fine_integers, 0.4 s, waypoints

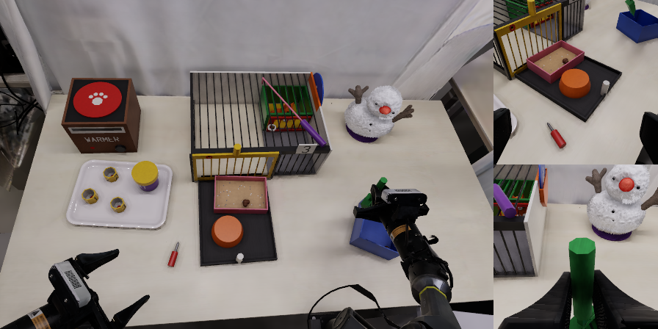R 308 -405 200, 91 -4 -42, 0 -100 9, 16. L 109 158 231, 56 -70 -44, -78 -63 1, 99. Camera 3 3 867, 48 -11 -87, -3 -99 10
30806,-40478,19969,25886,739,16458,1560,10888,15806,23052,21092,-10000,13094,9886

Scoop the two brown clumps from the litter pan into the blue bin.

33270,-33699,19989,26372,3766,15902,0,10887,15819,23037,21108,-9993,13082,9979
